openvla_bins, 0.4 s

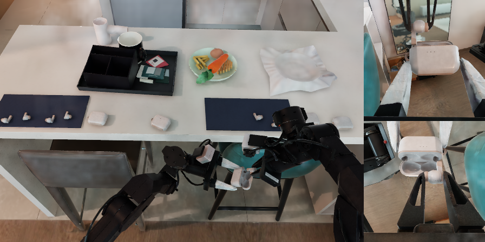R 202 138 761, -43 43 79, 33 -75 58, 23. L 156 163 795, 93 23 -27, -35 75 -57, 59. Camera 751, 2 -61 -79

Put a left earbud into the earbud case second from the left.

122 133 134 128 128 128 0 128 128 128 128 128 128 48
